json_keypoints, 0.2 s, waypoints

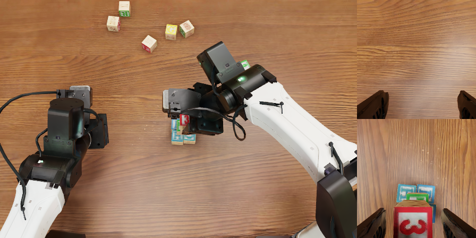R 287 0 115, 0 51 -86, 100 1 0, 51. L 294 221 118, 65 0 -76, 0 -100 0, 58. Camera 33 25 893, 31 -1 -95, -2 -100 0
{"right": {"points": [286.8, -61.0, 218.2, 250.9, -0.5, 114.7, 322.3, 0.2, 114.9]}, "left": {"points": [216.6, 220.8, 209.7, 294.3, 181.9, 118.3, 294.0, 259.5, 118.0]}}

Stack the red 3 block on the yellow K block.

{"right": {"points": [287.7, -62.0, 222.4, 252.3, -1.5, 118.5, 324.7, -1.1, 119.3]}, "left": {"points": [216.7, 220.9, 209.8, 294.3, 181.4, 118.4, 294.0, 260.0, 118.0]}}
